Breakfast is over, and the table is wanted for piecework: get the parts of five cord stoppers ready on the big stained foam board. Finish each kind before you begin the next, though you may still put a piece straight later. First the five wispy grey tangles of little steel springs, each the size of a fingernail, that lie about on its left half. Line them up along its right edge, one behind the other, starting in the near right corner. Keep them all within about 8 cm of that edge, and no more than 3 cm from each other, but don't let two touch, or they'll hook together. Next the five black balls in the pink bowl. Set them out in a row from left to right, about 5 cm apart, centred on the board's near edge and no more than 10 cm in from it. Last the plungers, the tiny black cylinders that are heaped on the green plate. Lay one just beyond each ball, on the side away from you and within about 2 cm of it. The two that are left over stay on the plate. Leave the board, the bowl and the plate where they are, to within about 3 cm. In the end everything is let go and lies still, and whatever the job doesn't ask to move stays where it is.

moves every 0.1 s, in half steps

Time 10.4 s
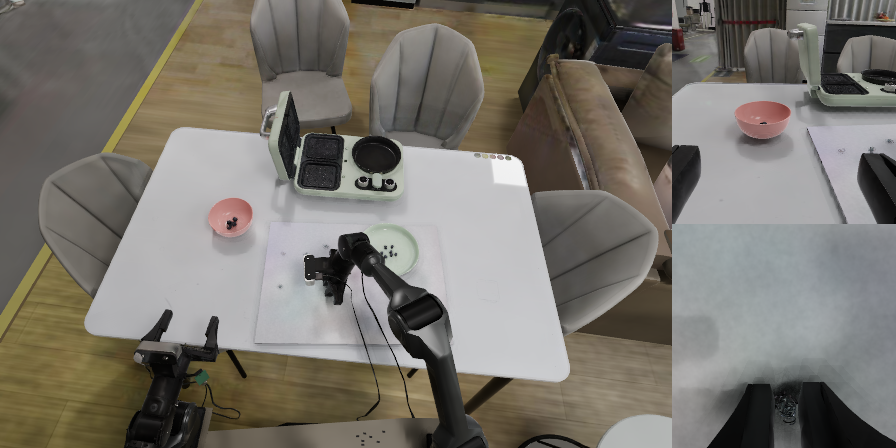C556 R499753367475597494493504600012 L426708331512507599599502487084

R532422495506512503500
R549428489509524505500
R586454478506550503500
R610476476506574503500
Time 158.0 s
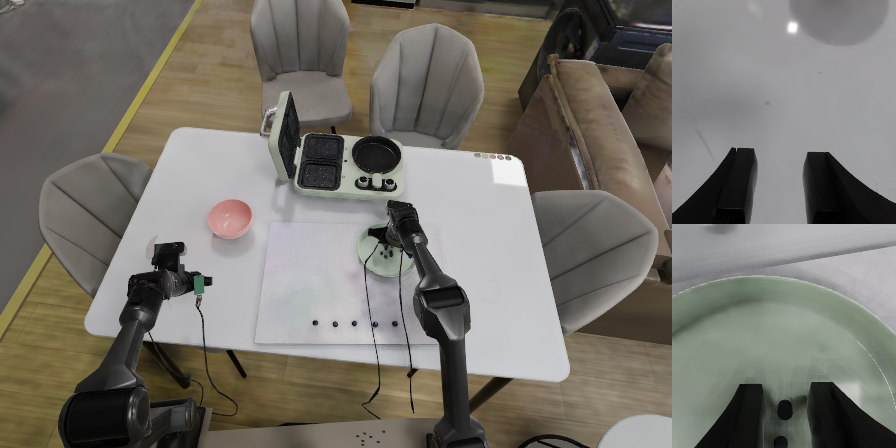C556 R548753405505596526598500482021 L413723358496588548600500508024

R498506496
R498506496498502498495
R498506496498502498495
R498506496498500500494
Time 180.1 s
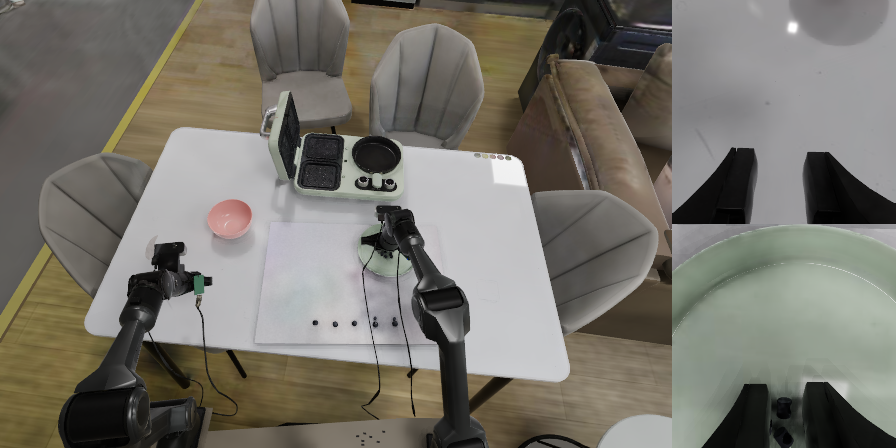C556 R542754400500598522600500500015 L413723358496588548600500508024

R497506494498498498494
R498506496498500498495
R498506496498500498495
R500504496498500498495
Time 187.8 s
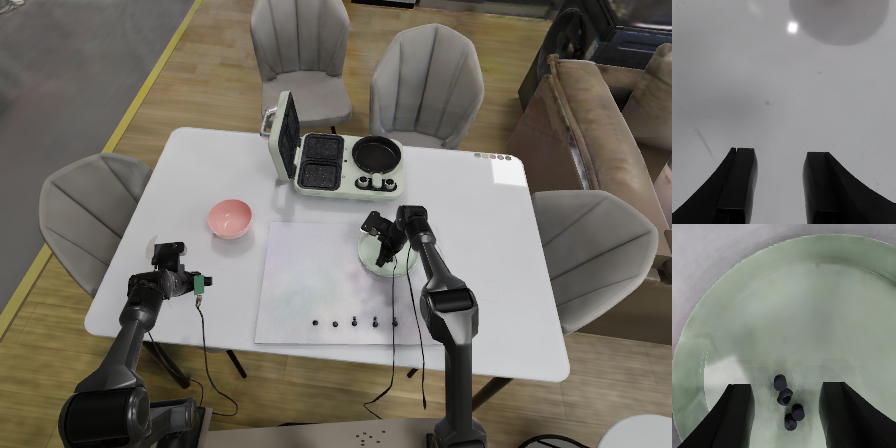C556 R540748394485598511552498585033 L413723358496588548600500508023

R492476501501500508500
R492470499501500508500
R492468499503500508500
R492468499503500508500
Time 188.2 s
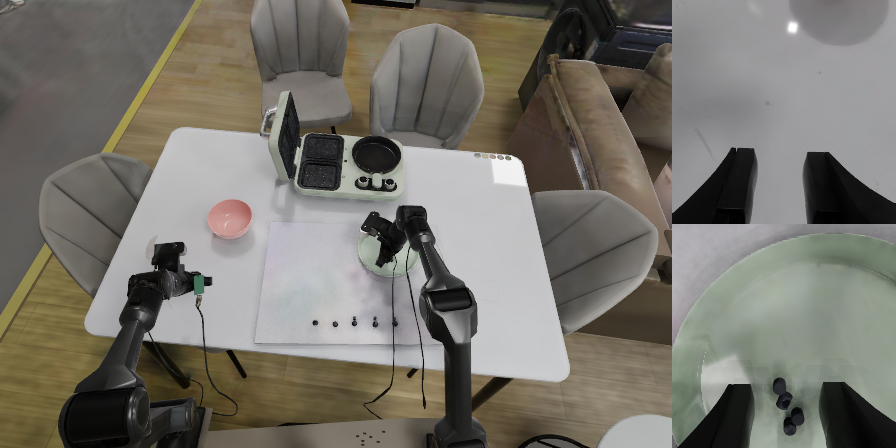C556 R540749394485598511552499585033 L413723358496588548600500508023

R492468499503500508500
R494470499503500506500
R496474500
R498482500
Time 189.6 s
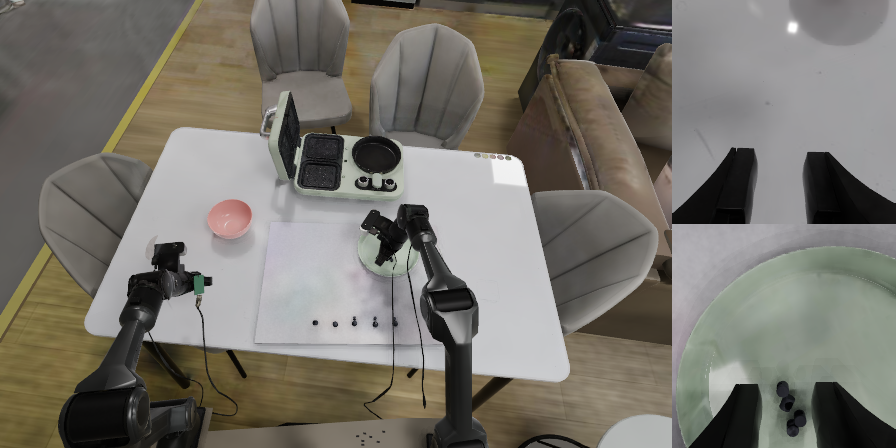C556 R538748394482598511552500585025 L413723358496588548600500508023

R490546501
R496536498
R500530496
R500524496
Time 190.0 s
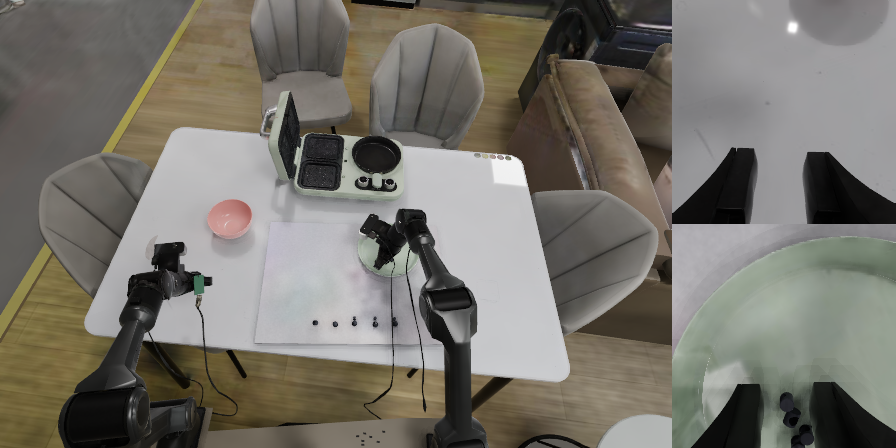C556 R538752394482598511552500585023 L413723358496588548600500508023

R500518498
R498512500
R498510502
R498510500502500500495
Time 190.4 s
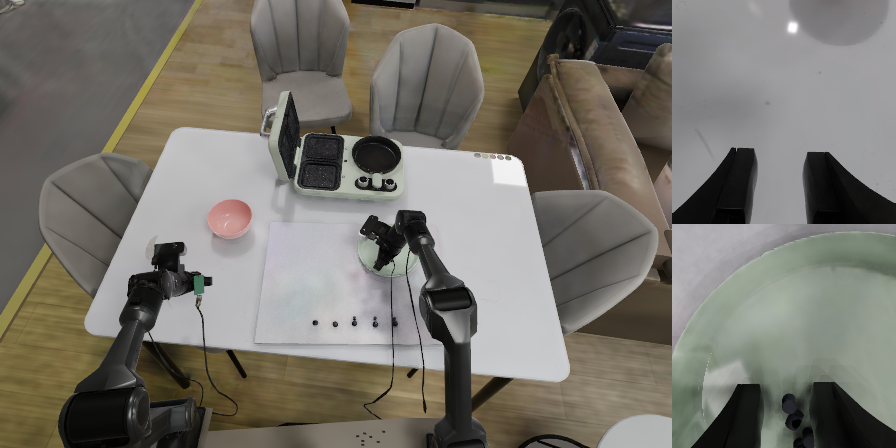C556 R538753393482598511552500586023 L413723358496588548600500508023

R498510500502500500495
R498508500500500500494
R498506500500500500494
R498504500500500500494
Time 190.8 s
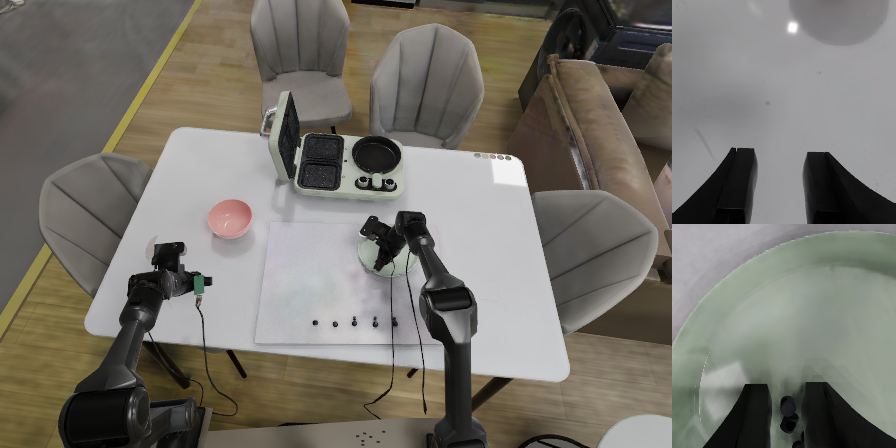C556 R538754394482598512552500585014 L413723358496588548600500508023

R498504498500500500495
R498504498498500500495
R498506496498500500495
R500504496498500500495
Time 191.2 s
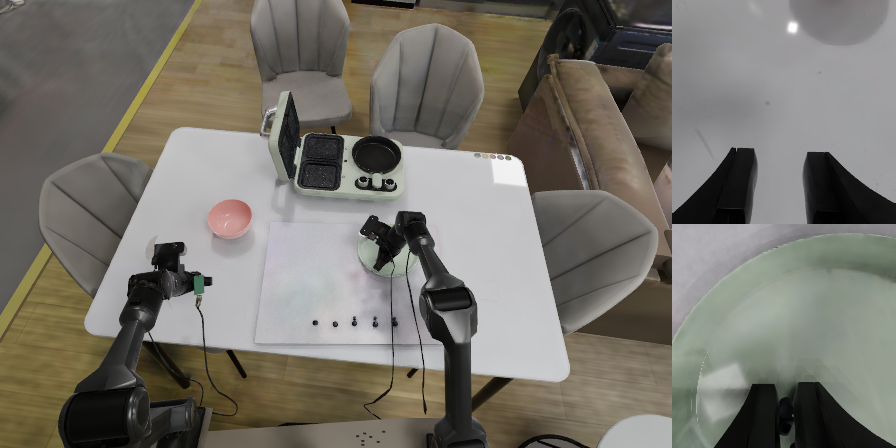C556 R538754394482598512552499585007 L413723358496588548600500508023

R500504496498500500495
R500504496498500500495
R500504496498500500495
R500504496498500500507
R500504496
R500504498
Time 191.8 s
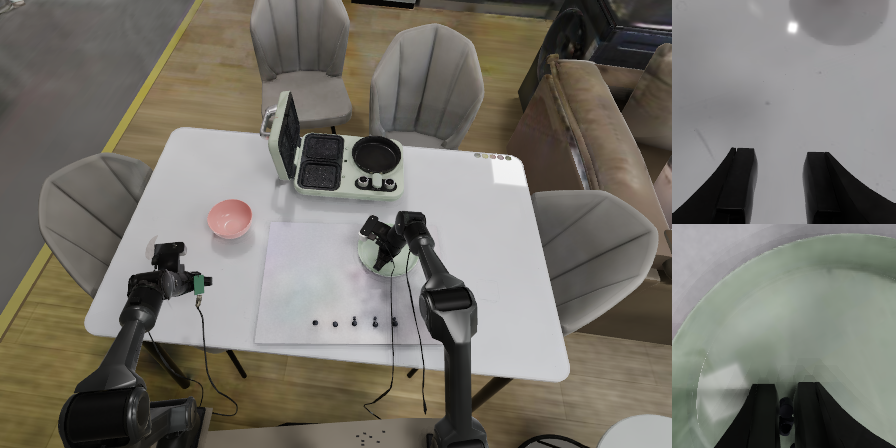C556 R538754394482598512552499585007 L413723358496588548600500508023

R500504498
R500504498
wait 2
R500490498
R500478498
R495454492
R491430487500502500500
R473424472504514500500
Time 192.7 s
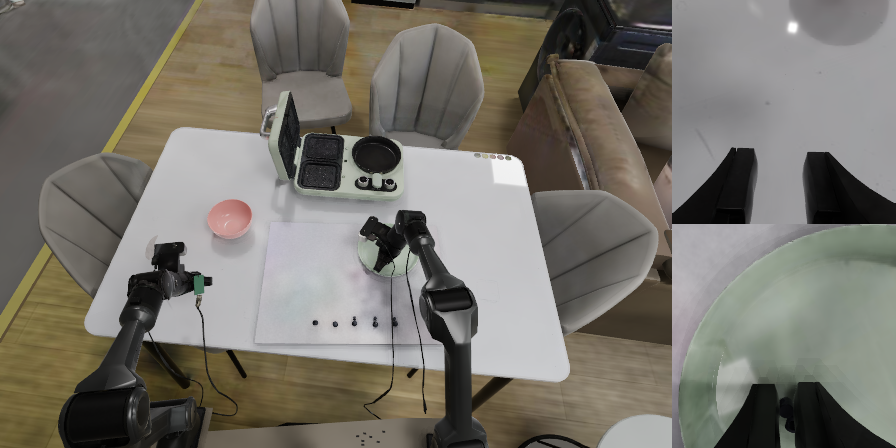C556 R537751391482598508553503585007 L413723358496588548600500508023

R460424459506526499500
R435446430506548497500
R420466413504568498500
R409478402504586498500
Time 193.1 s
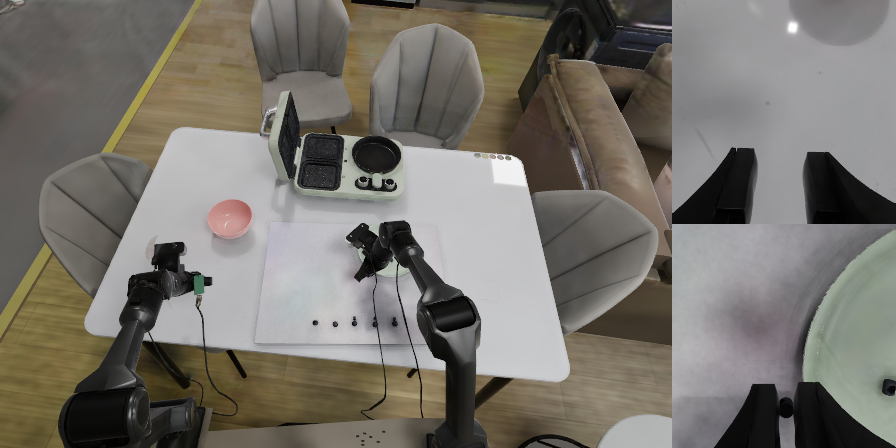C556 R526745376486599509573504568007 L413723358496588548600500508023

R407480402506596499500
R416480411508590499500
R424482421508580497500
R438488439508560499500
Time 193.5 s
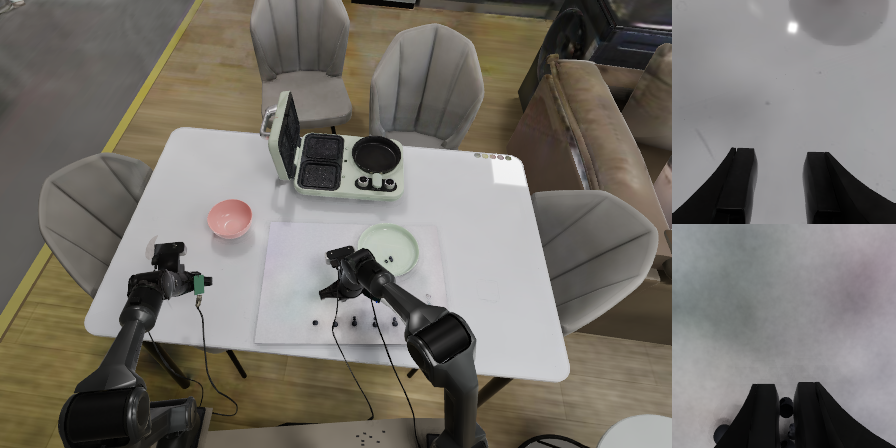C556 R511745357495599511596502526007 L413723358496588548600500508023

R447494453508546499500
R465506473510528499500
R475514488510516499500
R488526505512506499500
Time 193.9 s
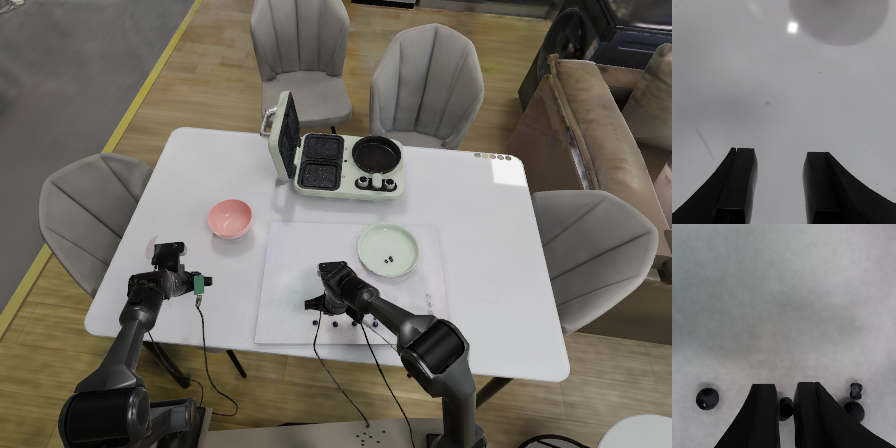C556 R505747349498599512600501509007 L413723358496588548600500508023

R495536514512500499500
R499536516510498497500
R501530514508496497500
R501520512508496497500
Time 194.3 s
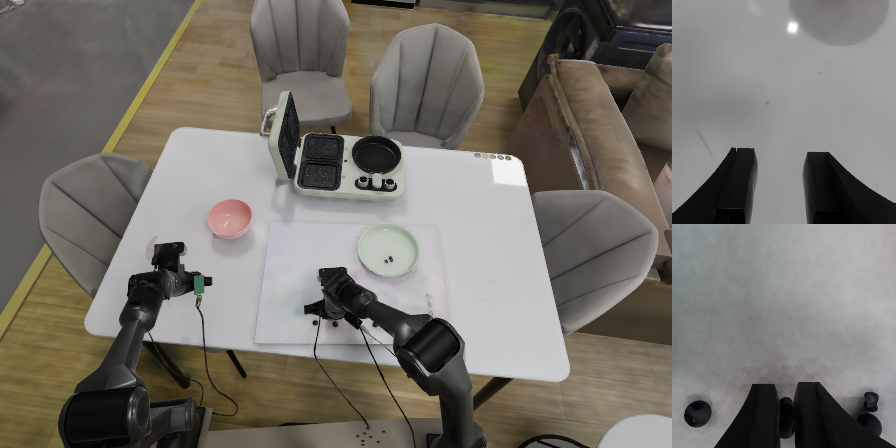C556 R505752348498599513600501508007 L413723358496588548600500508023

R501514512508496497500
R501512510508496497500
R499512510510496497500
R501508512510496497500
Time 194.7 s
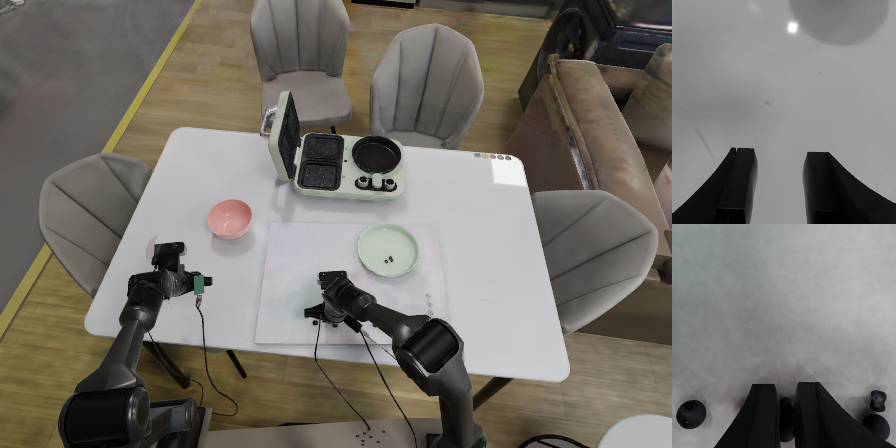C556 R505754347498599513600501507007 L413723358496588548600500508023

R499504516508496497500
R500500518508496497500
R500500520508496497500
R500500520508496499500
R502500520508496499500
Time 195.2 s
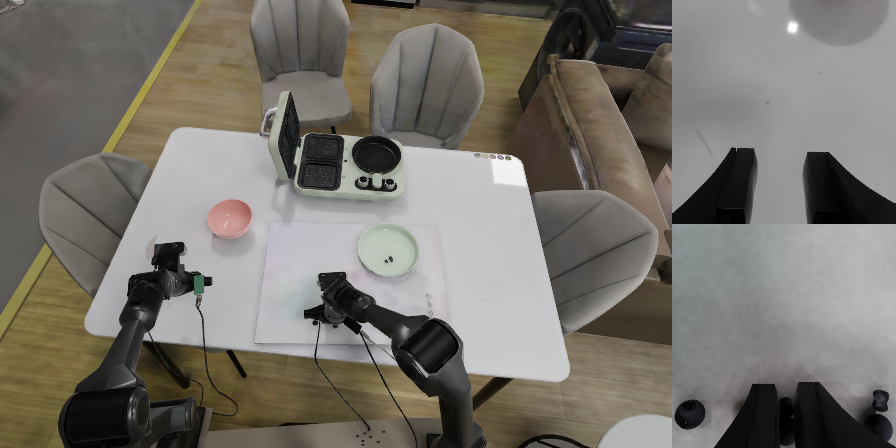C556 R505754346499599513600500508007 L413723358496588548600500508023

R500500518508496499500
R499500514506496499500
R499500510
R499500506
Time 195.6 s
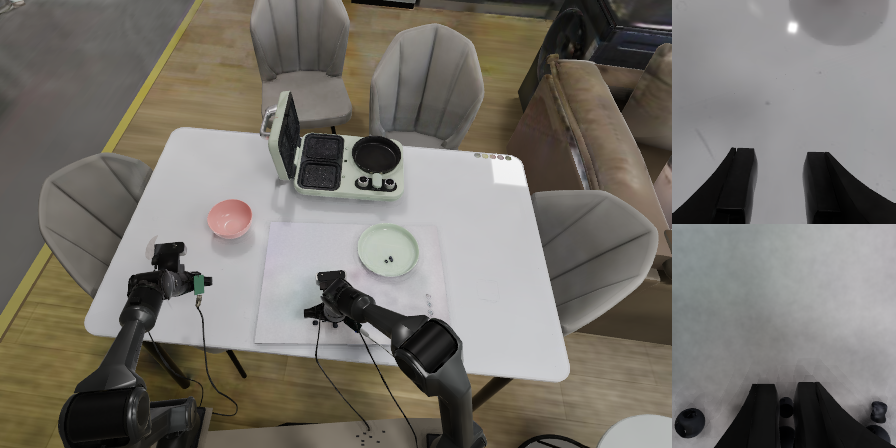C556 R505754348499599516599500510007 L413723358496588548600500508023

hold
hold
R500500502500500500514
R500500502500500500510
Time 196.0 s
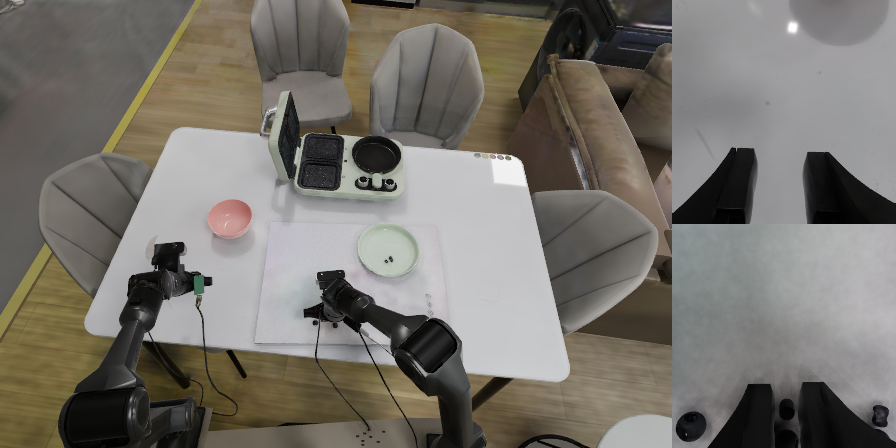C556 R504755349498599517599500510014 L413723358496588548600500508023

R502498500500500500505
R504498498
R504500498
R504500498
R504500498
R504500498
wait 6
R502490498
R502480498
R506456501500498500525
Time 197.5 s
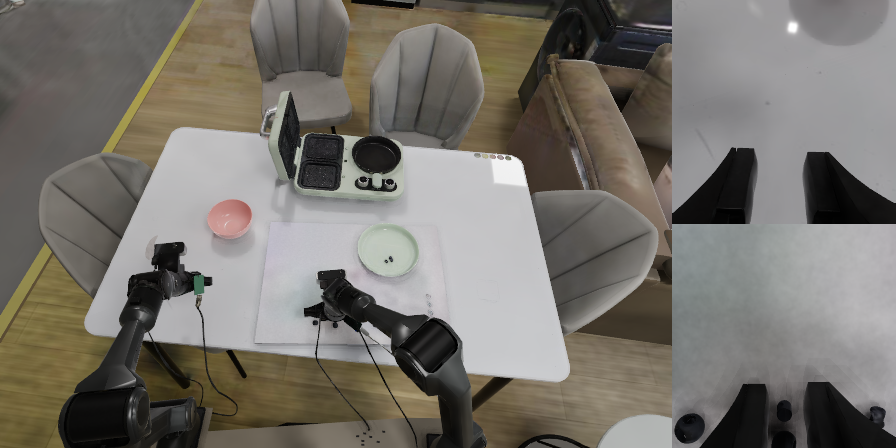C556 R505754349499599517600499510023 L413723358496588548600500508023

R507432507500496500525
R521428528502484502514
R532432543504472504500
R558450569507448505500
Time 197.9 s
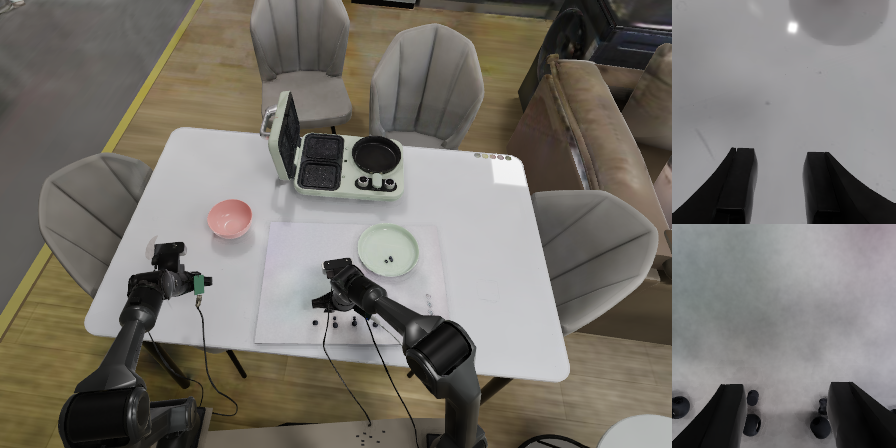C556 R511745353498599517598499519042 L413723358496588548600500508023

R576462589509430505500
R590472604511412505500
R591476612513404507500
R584486605511408507500
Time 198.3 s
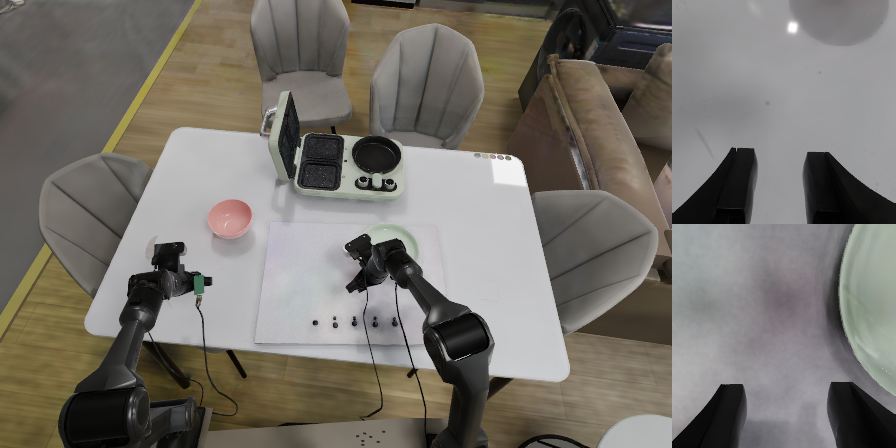C556 R526741368490598517583499555042 L413723358496588548600500508023

R577492595507416505500
R562496581505434506500
R549498570505450508500
R531502553503470508500
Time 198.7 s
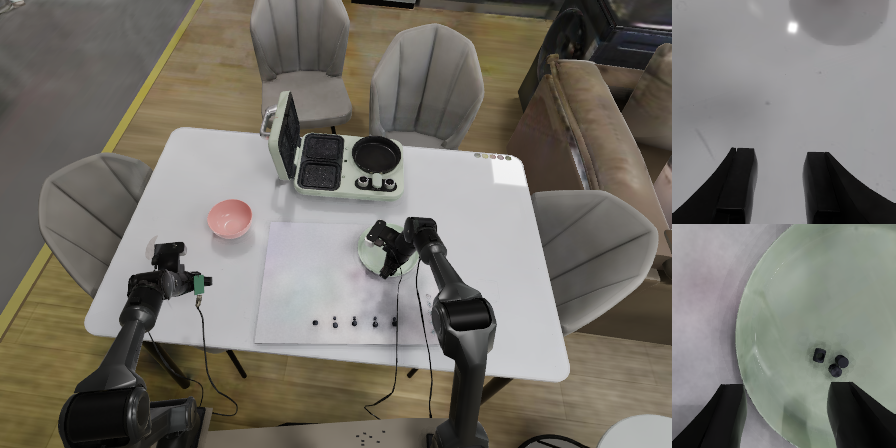C556 R542743384483598513553498585042 L413723358496588548600500508023

R518504543503484510500
R500504526501494510500
R487502515501498510500
R479494508503500510500
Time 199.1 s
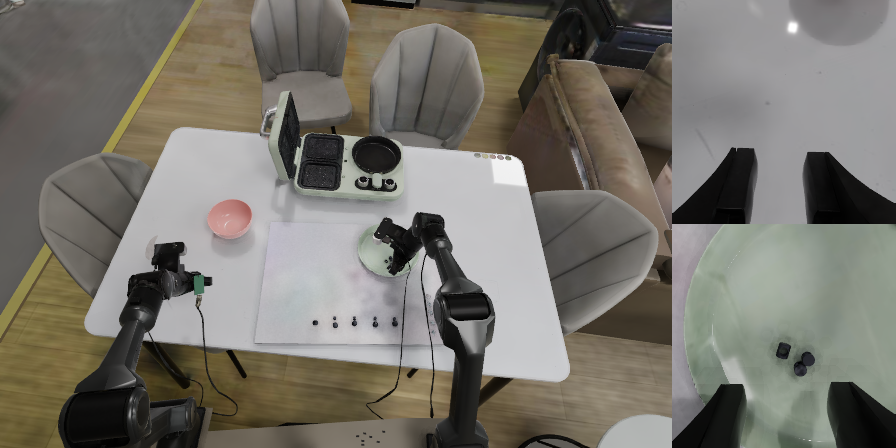C556 R547747388482598512550499587042 L413723358496588548600500508023

R476486506503500510500
R476482506503500510500
R476482506503500508500
R476482506503500508500
R476482506503500508500
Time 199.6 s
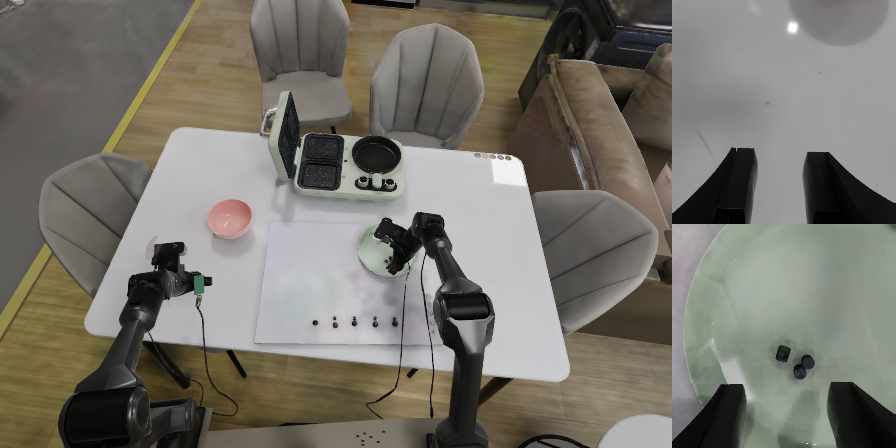C556 R546746388481597513550499587042 L413723358496588548600500508023

R480486506503500508500
R484490501
R488492499
R494494499
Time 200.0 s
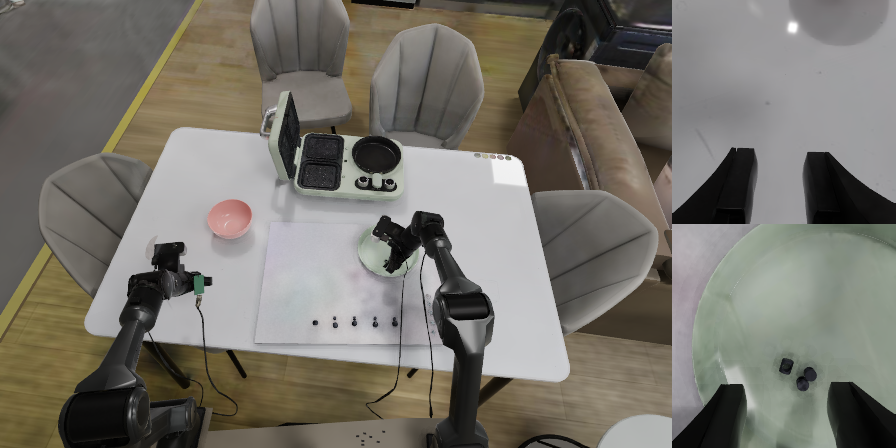C556 R544746389478597513550500586042 L413723358496588548600500508023

R498496500
R500496502
R500496502
hold
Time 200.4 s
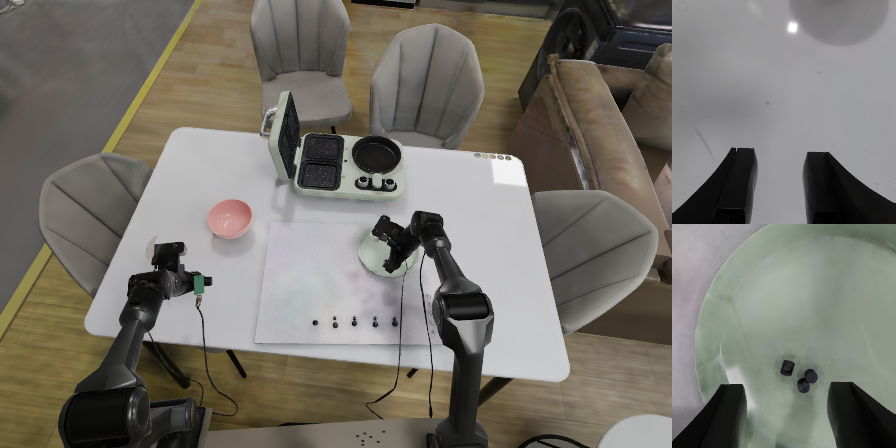C556 R544745389478597513550500587042 L413723358496588548600500508023

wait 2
R492504505500500500495
R485508509500500500495
R473522516500500500494
R466538519498502500494
